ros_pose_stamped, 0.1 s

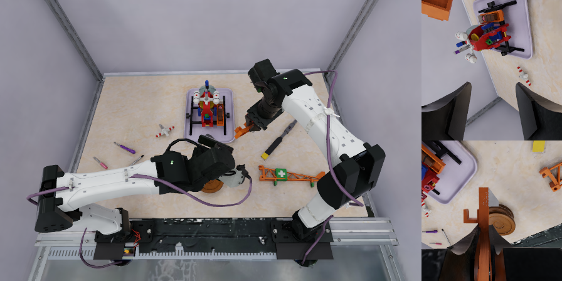R 303 -136 209, 27 5 -96, -74 -63 -24, 11. L 218 9 231, 73 -31 -61, -54 29 -79, 59. Camera -114 -18 855, 49 2 -87, 0 -100 -2
right_pose: {position: {x: 0.3027, y: -0.1365, z: 0.2088}, orientation: {x: -0.896, y: 0.421, z: -0.112, w: 0.082}}
right_gripper: {position: 0.0105}
left_pose: {position: {x: 0.2183, y: 0.0092, z: 0.2310}, orientation: {x: -0.474, y: 0.762, z: -0.362, w: 0.251}}
left_gripper: {position: 0.0586}

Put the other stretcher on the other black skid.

right_pose: {position: {x: 0.3011, y: -0.1314, z: 0.2137}, orientation: {x: -0.896, y: 0.421, z: -0.107, w: 0.088}}
right_gripper: {position: 0.0000}
left_pose: {position: {x: 0.2140, y: -0.0307, z: 0.2491}, orientation: {x: -0.376, y: 0.793, z: -0.346, w: 0.332}}
left_gripper: {position: 0.0589}
